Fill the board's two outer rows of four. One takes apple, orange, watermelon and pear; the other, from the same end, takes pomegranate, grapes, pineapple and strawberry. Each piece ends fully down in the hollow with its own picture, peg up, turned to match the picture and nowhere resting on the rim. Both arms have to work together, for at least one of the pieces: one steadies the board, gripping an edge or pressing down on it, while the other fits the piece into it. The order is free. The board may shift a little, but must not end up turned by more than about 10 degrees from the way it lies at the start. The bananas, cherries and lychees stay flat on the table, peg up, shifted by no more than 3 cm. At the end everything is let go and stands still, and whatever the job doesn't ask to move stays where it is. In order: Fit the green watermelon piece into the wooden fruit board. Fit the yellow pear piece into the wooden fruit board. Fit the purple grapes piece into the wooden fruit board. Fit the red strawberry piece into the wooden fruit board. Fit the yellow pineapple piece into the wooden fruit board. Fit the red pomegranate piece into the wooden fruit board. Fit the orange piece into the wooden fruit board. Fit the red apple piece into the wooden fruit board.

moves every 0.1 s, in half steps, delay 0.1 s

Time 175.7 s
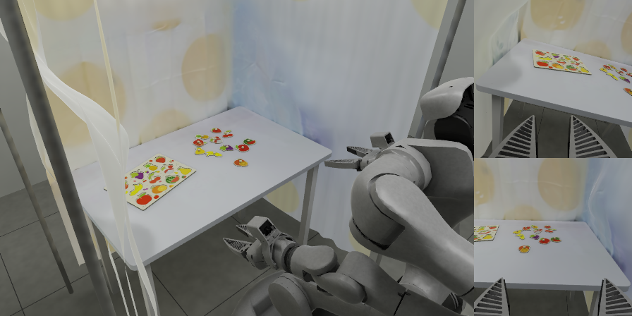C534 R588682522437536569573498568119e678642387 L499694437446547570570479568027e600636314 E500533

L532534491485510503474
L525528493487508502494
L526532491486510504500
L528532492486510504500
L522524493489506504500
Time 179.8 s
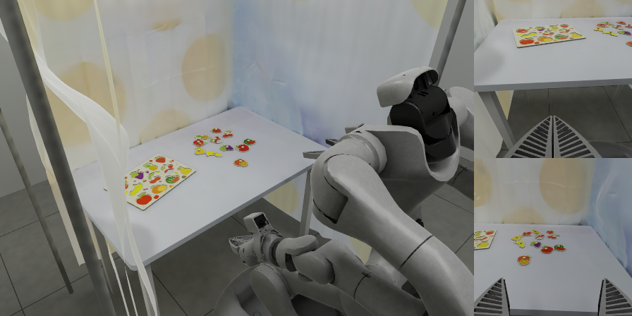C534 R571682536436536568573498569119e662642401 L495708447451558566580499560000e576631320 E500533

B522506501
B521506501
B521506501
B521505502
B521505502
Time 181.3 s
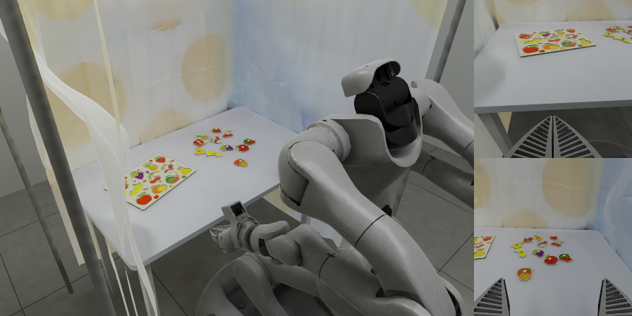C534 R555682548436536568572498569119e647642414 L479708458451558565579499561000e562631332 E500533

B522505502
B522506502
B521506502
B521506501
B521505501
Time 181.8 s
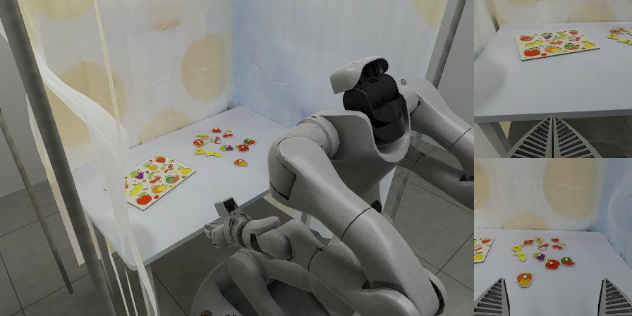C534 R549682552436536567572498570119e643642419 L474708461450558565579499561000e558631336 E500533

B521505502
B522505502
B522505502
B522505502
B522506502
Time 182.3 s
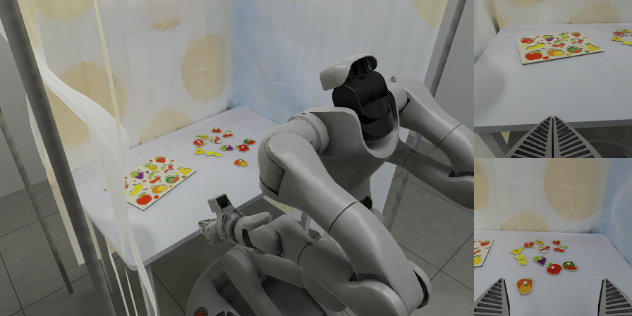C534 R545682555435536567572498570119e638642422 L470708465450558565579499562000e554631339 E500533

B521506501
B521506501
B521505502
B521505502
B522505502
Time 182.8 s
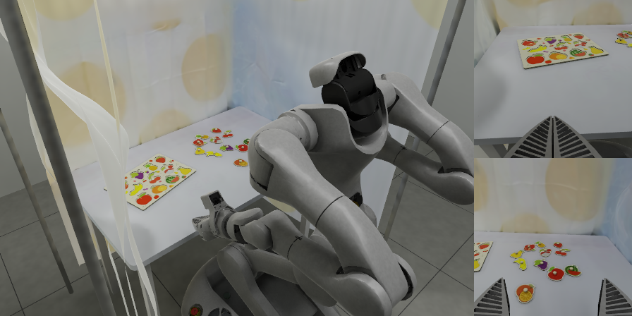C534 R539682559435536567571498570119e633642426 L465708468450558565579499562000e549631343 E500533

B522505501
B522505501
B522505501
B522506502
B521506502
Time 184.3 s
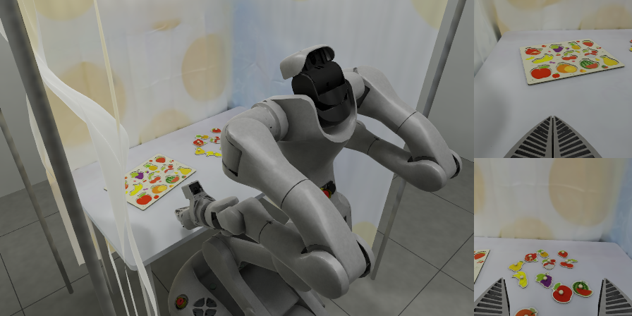C534 R523682570434536566571498571119e619642439 L450708479449558564578499563000e536631354 E500533

B521505502
B521505501
B522505501
B522505502
B522505502
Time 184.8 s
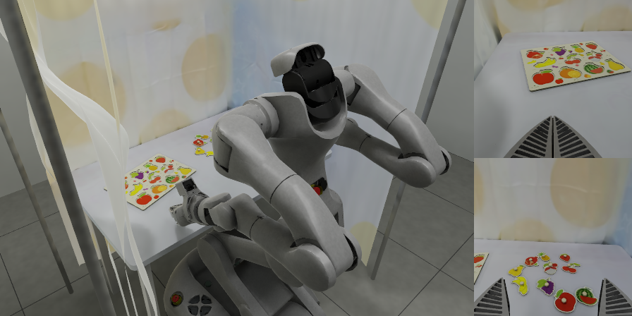C534 R518682574434536566570498571119e614642443 L445708482449558564578499563000e531631358 E500533

B522505502
B521506502
B521506501
B521506501
B521505501
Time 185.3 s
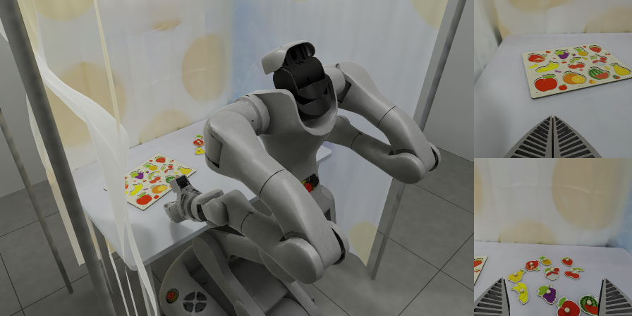C534 R512682578434536566570498571119e609642447 L440708486449558564577499563000e526631362 E500533

B522505502
B522505502
B522505502
B517505501
B512504501
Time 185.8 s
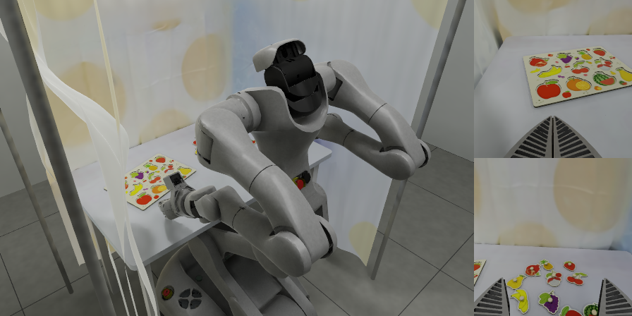C534 R507682582434536566570498572119e605642450 L435708489449558564577499564000e522631365 E500533

B507503501
hold
hold
hold
hold
R504508507497496497460 L495500511
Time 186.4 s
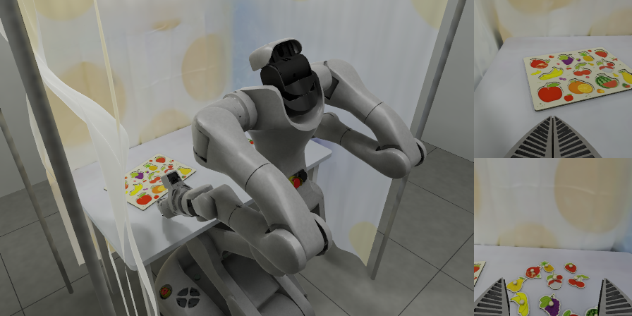C534 R506682582434536566570498572119e603644454 L434708490448558563577499564000e520633367 E500533

R507514513494492494460 L491502521
R509522522490484490460 L482504539500502500500
R509528531487478488460 L477506550
R508530538487476485465 L472508561499502501500
R511532541487476482489 L470512563499502501500
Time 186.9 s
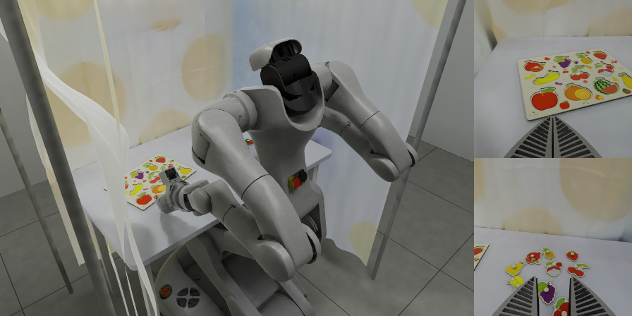C534 R511690589430551549557499582029e606658474 L430711501450559564578499562000e515647373 E500533

R509534542487474482500 L470516563
R511534544488474480500 L470520560501502501500
R514536546490474479500e544496662 L476528546
R515538545490474479500e547472653 L482534536
R518540545491472475500 L490522519
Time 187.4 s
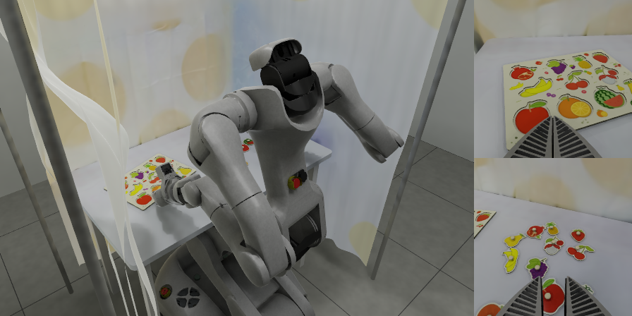C534 R514699599431566528539501592029e612665507 L426718512451559564579499561000e508661382 E500533

R516540544492474476500 L493502507
R509522528497484486500 L496498502
R506518525498488487500
R506524523498486487500
R508522527498486487500 L497498500
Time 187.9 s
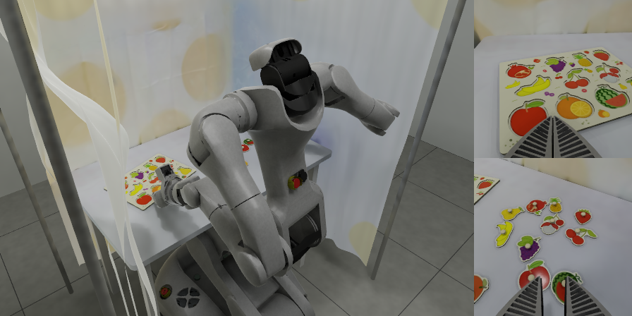C534 R517708606439578513523501597029e616657530 L425718513451558565579499561000e507662383 E500533

R506518520498488490500
R502514518500492494500
R499512513500494494500
R499510510500496494500
R500508508500496497500
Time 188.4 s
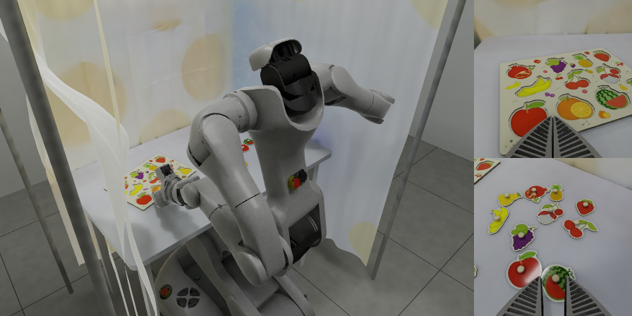C534 R517711609443581509517501599029e616652538 L425718513450558565579499562000e507663383 E500533

R502510507500496497500
R500510508
R499508507500496497500
R499506504e500488514
R499500504
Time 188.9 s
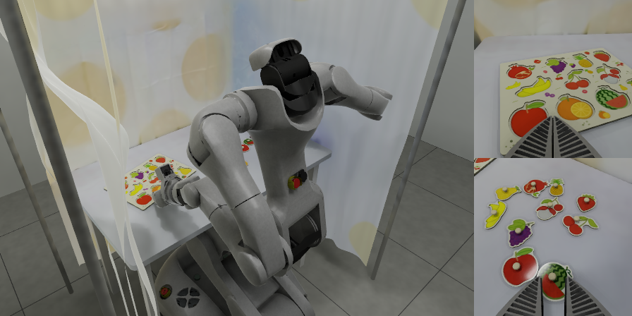C534 R517713611444583507515501599029e615651540 L425718513450558565579499562000e507663383 E500533

hold
hold
hold
R490508499 L500504497
R482514499 L500508497
R480510500 L503508497
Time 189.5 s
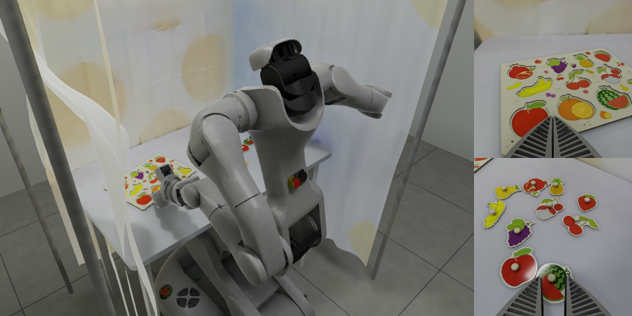C534 R516715610444583507514501599029e615651542 L424719512450558564579499562000e507662383 E500533

R486506503 L503506500
R487508502 L504506501
R489510500 L504506501
R492508500 L504504501
R496504501 L503502500
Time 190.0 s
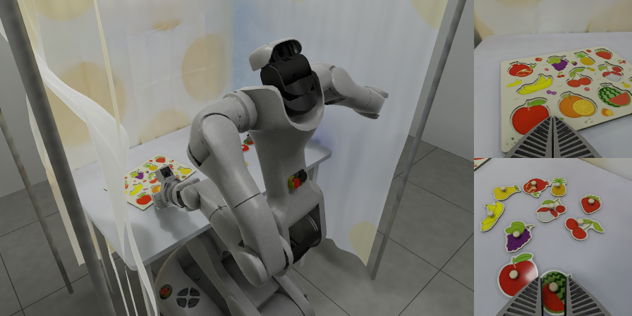C534 R513717611444583507514501599029e614652542 L424720512450558564579499562000e507662383 E500533

R497506500 L503504500
R499510499 L506506500
R497508500 L507506498
R499506501500500500495 L506504500
R499504501500500500495 L506504500
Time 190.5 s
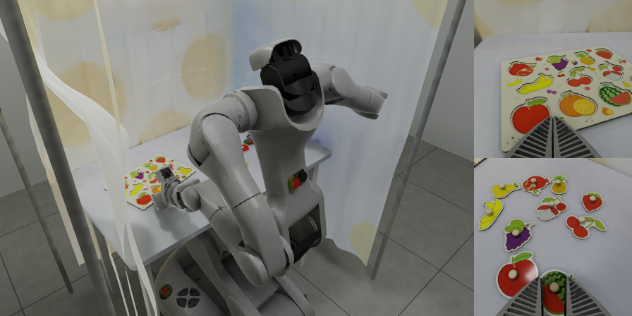C534 R513719610444583507515502599027e613652543 L424720512450558564579499562000e507662383 E500533

L503504500
L503504500
L504504501
L503504500
L503504500
L503504500
L503504500
L503504500
L503504500
L503504500
L503504500
L503504500
L503504500
R500500500500500500483 L503504500
R500500500500500500483 L503504500
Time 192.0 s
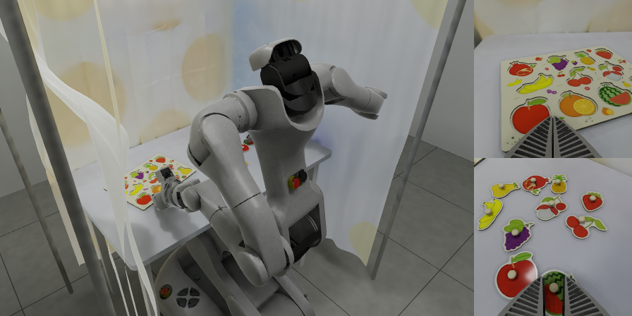C534 R513719611444583507514502599011e613652543 L424720512450558565579499562000e507662383 E500533

L503504500
L503504500
R500496500 L503504500
R500492500 L503504500
R500482500 L503504500
R501476499 L503504500
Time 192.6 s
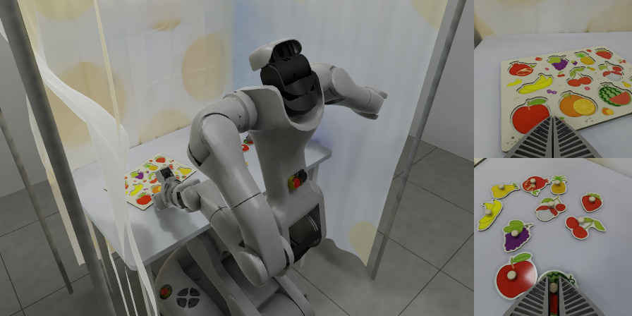C534 R513717611444583508515501599010e613652543 L424720512450558565579499562000e507662383 E500533

R488468483500496500500 L503504500
R475460471499494499500 L503504500
R461464460497492500500 L503504500
R452470457500490500500 L503504500
R451480453500488500500 L503504500
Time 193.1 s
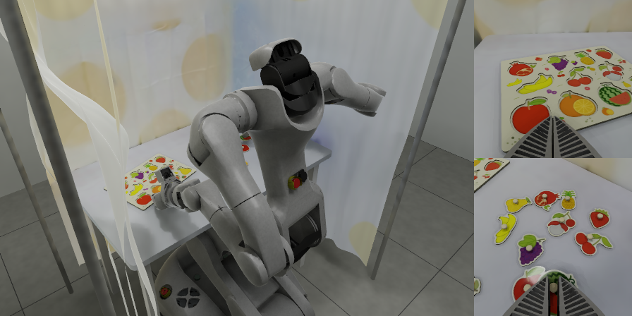C534 R506710604444583504510501600010e611651547 L424720512450558565579499562000e507662383 E500533

R450480454500488500500 L503504500
R450482454500490500500 L503504500
R448484456500490500500 L503504500
R448486456500490500500e482486533 L503504500
R448484459501490501500e481482534 L503504500
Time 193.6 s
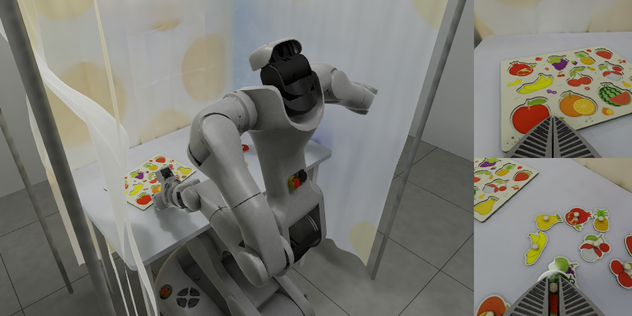C534 R491707591444583498499502600010e605652553 L424720512450558565579499562000e507662383 E500533

R453488460503488500500 L503504500
R450488457500488500500 L503504500
R447486460501490501500 L503504500
R447484463501490501500 L503504500
R447486457501490501500e463490536 L503504500
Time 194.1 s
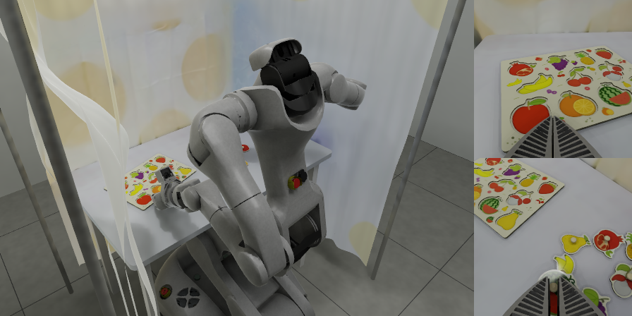C534 R479707578445583492489503599010e596652560 L424720512450558565579499562000e507662383 E500533

R445486461501490501500e461486538 L503504500
R446486467504490501500 L503504500
R444486466503490503500 L503504500
R444488457500490503500e448504525 L503504500
R445490459501490501500e447500527 L503504500
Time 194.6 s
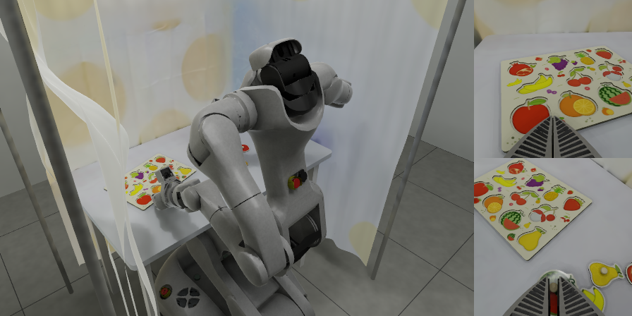C534 R466707567446583487480502598010e584654566 L424720512450558565579499562000e507662383 E500533

R444488466501490501500 L503504500
R444490460501490501500 L503504500
R445494461501490501500 L503504500
R445498456501490501500e447498515 L503504500
R447500460501490501500e448492517 L503504500
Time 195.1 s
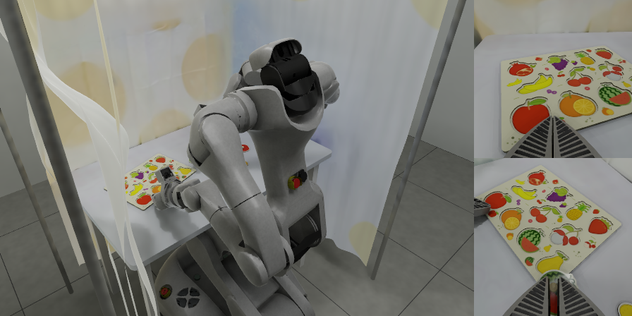C534 R455709556448583483472502596010e571656568 L424720512450558565579499562000e507662383 E500533

R443494464500490503500 L503504500
R443500462500490503500 L503504500
R447504457499490501500 L503504500
R467500471499492501500e471484513 L503504500
R473502477e481478517 L503504500
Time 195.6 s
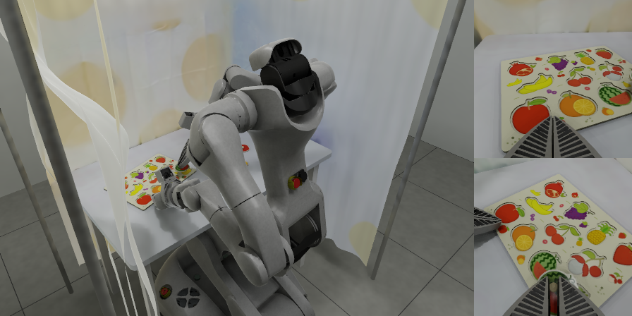C534 R443710545449583478463502593010e560656570 L424720512450558565579499562000e507662383 E500533

R471504486501496501500 L503504500
R473504482 L503504500
R477502483500496500500 L503504500
R486510486e489482514 L503504500
R490510490500496500500e498476517 L503504500
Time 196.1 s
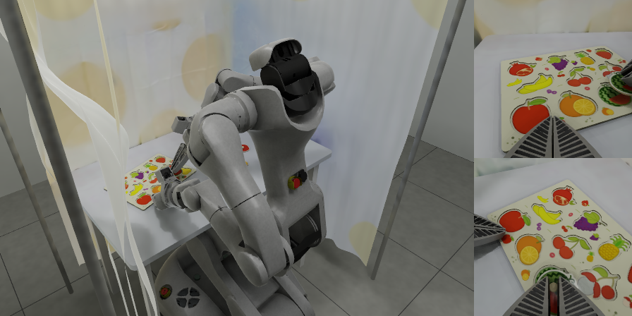C534 R438714541450583476460502592010e555653572 L424720512450558565579499562000e507662383 E500533

R486500506 L503504500
R493504502 L503504500
R497508494 L503504500
R497508492e499482513 L503504500
R497510492e499478516 L503504500
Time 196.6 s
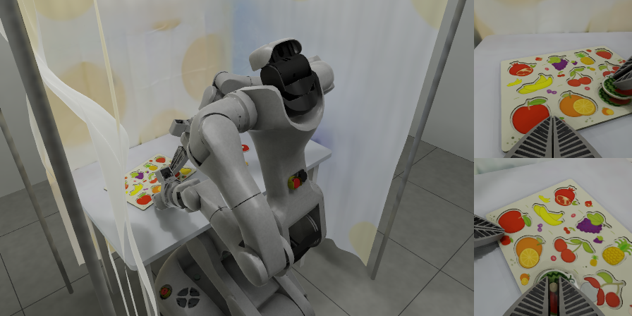C534 R436716539450583476459502591010e554651573 L424720512450558565579499562000e507662383 E500533

R490498507 L503504500
R496498501 L503504500
L503504500
R501500496 L503504500
R503500497 L503504500
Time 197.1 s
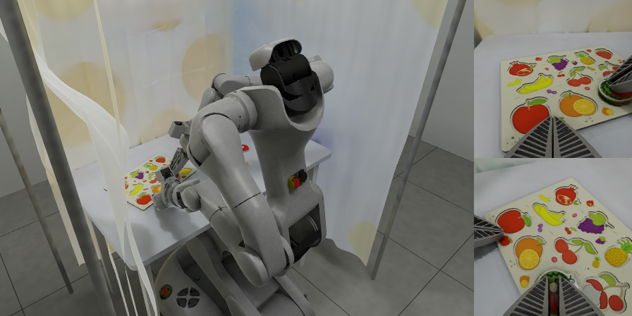C534 R435716540449583477460501592010e554649575 L424720512450558565579499562000e507662383 E500533

R503500497 L503504500
R503500497 L503504500
L503504500
L503504500
L503504500
L503504500
L503504500
L503504500
L503504500
R500502497 L503504500
R500506494500498500500 L503504500
R500506494 L503504500
R497504500e502486510 L503504500
R496504504e500484511 L503504500
R493498513 L503504500
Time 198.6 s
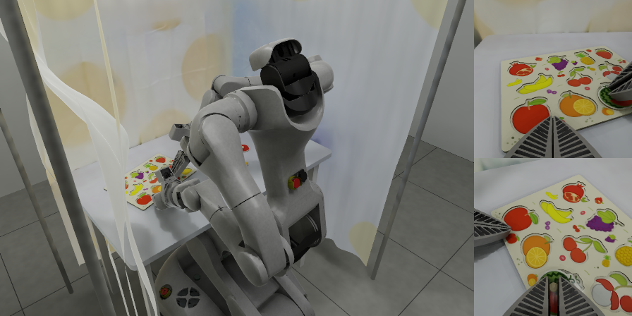C534 R436717539450583475459502591010e554648575 L424720512450558565579499562000e507662383 E500533

R496504507 L503504500
R499508504 L503504500
R497506506 L503504500
R499506504e502488507 L503504500
R500506503e502488507 L503504500
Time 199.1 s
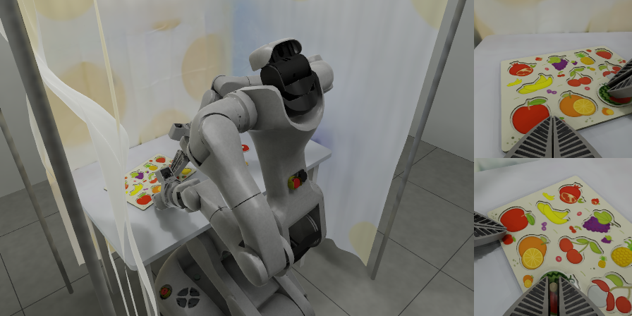C534 R435718539449583476459502591010e554647576 L424720512450558565579499562000e507662383 E500533

R500504506 L503504500
R501504504 L503504500
R501504504 L503504500
R503504503 L503504500
R501504501 L503504500
R501504501 L503504500
L503504500
L503504500
L503504500
L503504500
L503504500
